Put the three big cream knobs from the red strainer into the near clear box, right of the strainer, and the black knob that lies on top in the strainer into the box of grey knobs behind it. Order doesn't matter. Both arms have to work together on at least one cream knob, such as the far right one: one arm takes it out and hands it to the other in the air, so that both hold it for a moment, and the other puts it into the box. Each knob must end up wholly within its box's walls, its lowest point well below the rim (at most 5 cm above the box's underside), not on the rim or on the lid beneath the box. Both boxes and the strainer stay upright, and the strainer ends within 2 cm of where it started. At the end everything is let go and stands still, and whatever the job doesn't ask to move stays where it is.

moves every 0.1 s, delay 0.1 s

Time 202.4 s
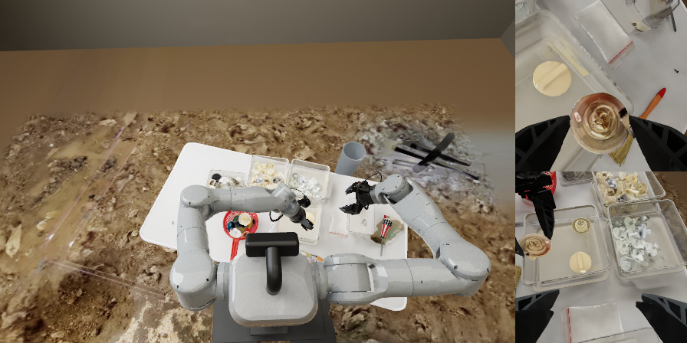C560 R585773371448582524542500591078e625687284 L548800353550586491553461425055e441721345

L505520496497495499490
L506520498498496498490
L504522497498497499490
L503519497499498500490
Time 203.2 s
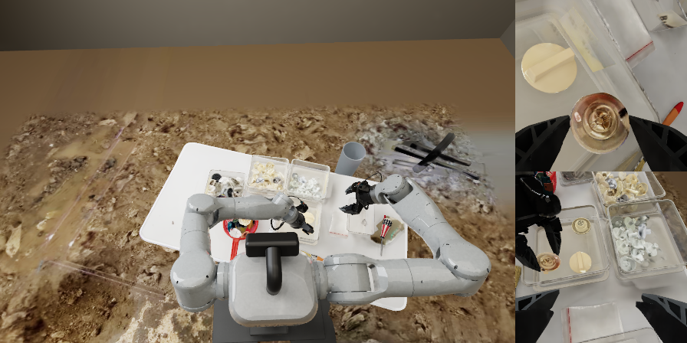C560 R585773371448582524542500591078e625687284 L550812352553584491558457431055e444729342

L502507498
L502506498
L502506499
L502507499
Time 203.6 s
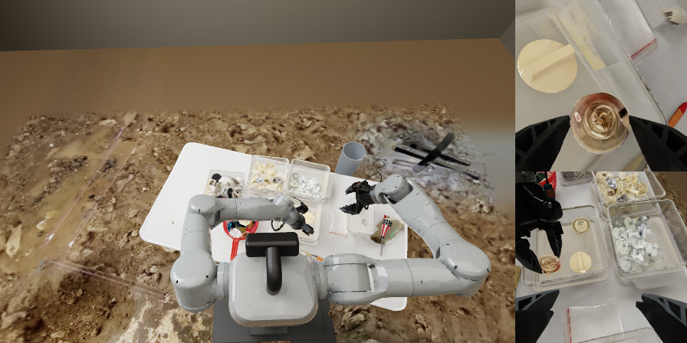C560 R585773371448582524542500591078e625687284 L551815352553584491558457431055e445729341

L502505498
L501503498500500500514
L501501499500500500511
L501501499500500500508
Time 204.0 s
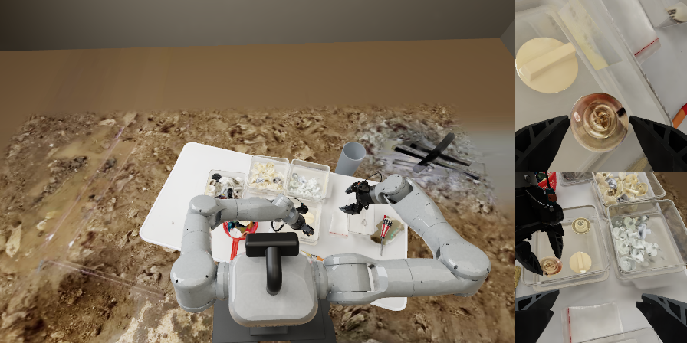C560 R585773371448582524542500591078e625687284 L551816352553584491558457431065e445730341

L501501499
L501501499
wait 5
L498491500
L496481500
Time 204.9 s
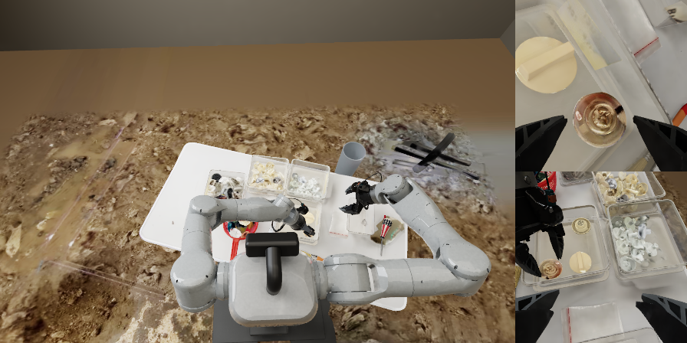C560 R585773371448582524542500591078e625687284 L551815351553585491558457431065e444729342

L493462502503502502500
L490449504506504504500
L478453506510507506500
L464466507512508507500e473476503
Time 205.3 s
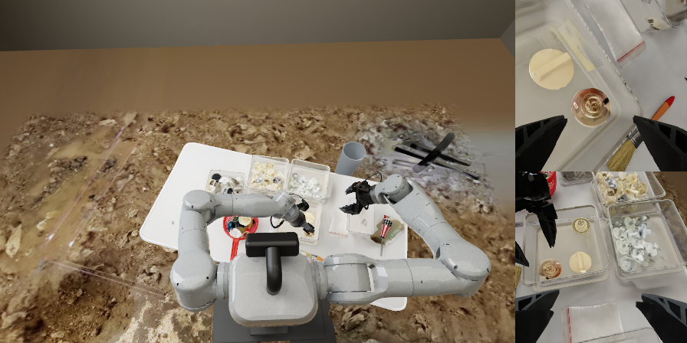C560 R585773371448582524542500591078e625687284 L546799353547588495557466425065e439722343

L459484506509506507492e471483498
L463494505507504505492
L463500505507504505495
L462501504506504505500
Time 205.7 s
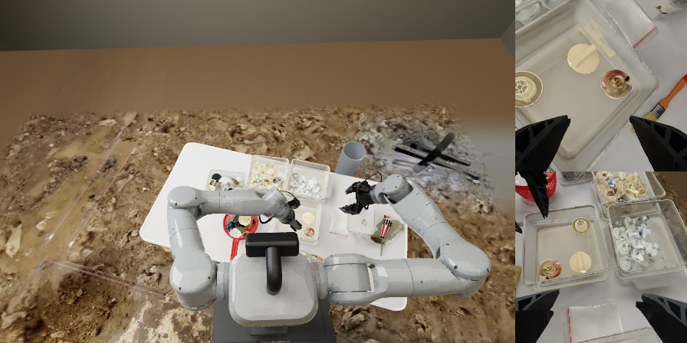C560 R585773371448582524542500591078e625687284 L530796355540592504553480418058e429716343

L463500504506504505500
L463500504506504505500e478480494
L463501503506505505500e478478494
L462501505506504505500
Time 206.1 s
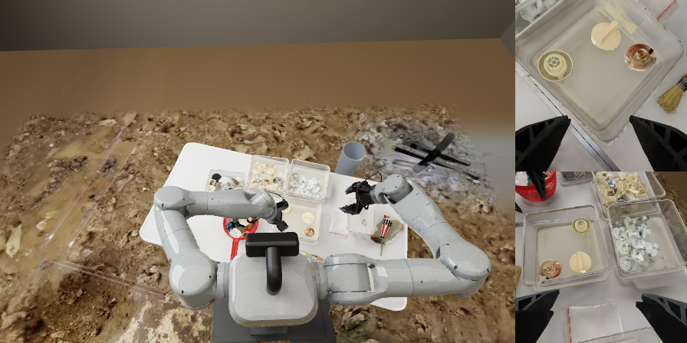C560 R585773371448582524542500591078e625687284 L516797358534594510549491413058e419711340

L462501504506504505500
L463500503506504505500
L462500503506504505500
L463501503505504505500e481481488
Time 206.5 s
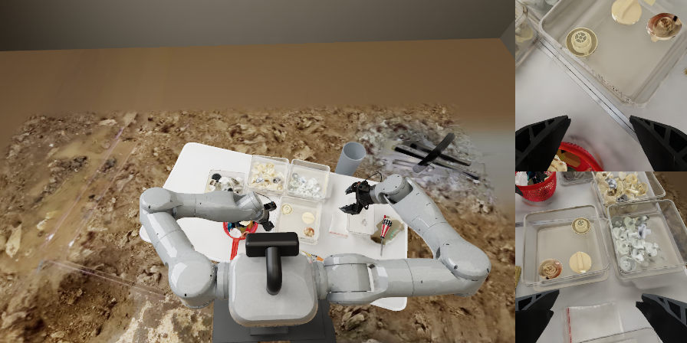C560 R585773371448582524542500591078e625687284 L501797360529594517544503410058e411705336

L463501503505504505500e482480488
L462500505506504505500
L465501503505503504500
L478500501503501503500
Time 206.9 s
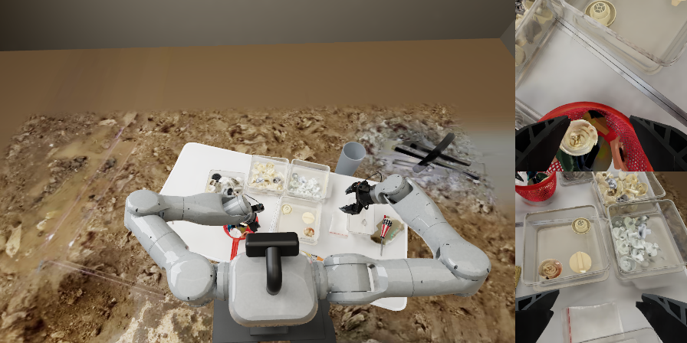C560 R585773371448582524542500591078e625687284 L486798362524594523538513408058e404699331

L483500501503501502500
L482499502503502502500e493488493
L481500501502501502500e494487494
L485499502503501502500
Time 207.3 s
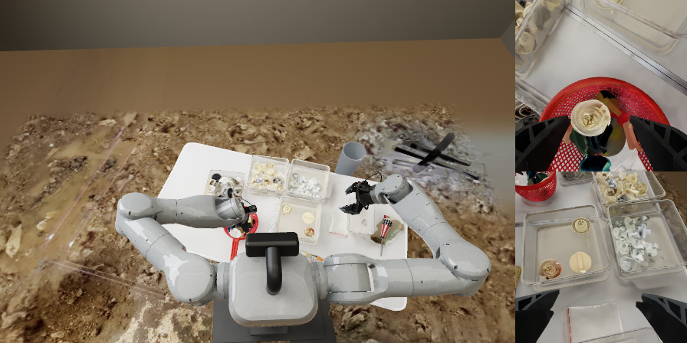C560 R585773371448582524542500591078e625687284 L480798363522594527535518408058e400697328

L488500501502501502500
L491500500
L493499501501501501500
L493499501
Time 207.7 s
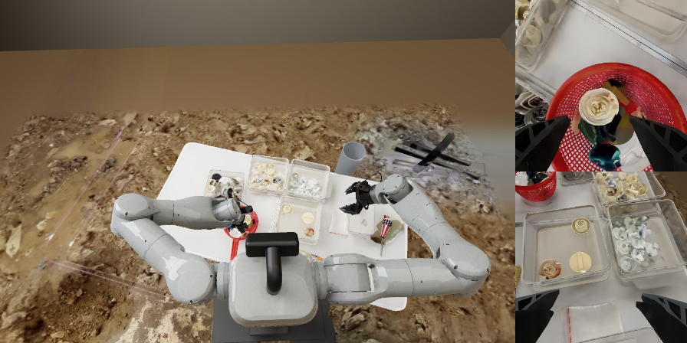C560 R585773371448582524542500591078e625687284 L476798364520594529533521408058e399694326

L494499500e500491499
L494499501501500500500e500491500
L494499501
L496499500
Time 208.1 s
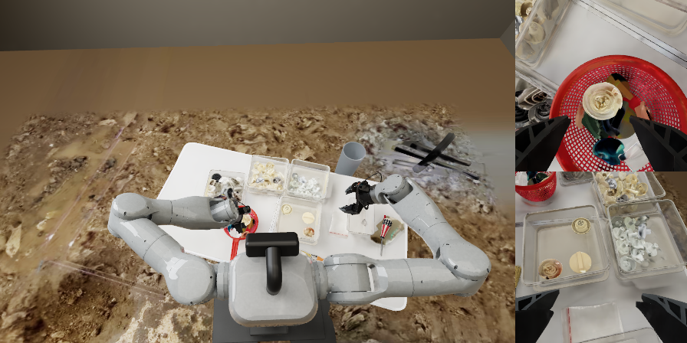C560 R585773371448582524542500591078e625687284 L474798364520593530533522408058e398692326

L498499500
hold
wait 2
L502513505
L504528509
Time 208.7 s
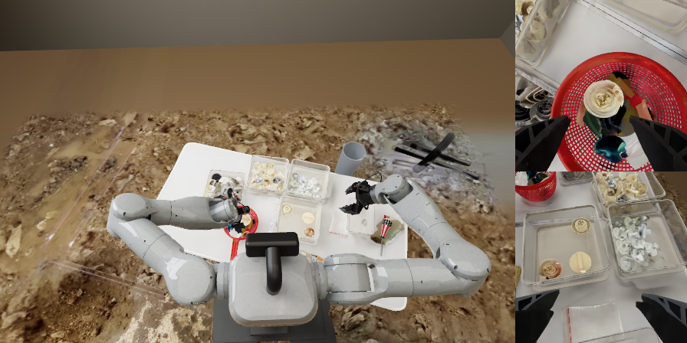C560 R585773371448582524542500591078e625687284 L474800365520593530533522408058e399693326

L503526506
L503522505
L504522506
L504520506
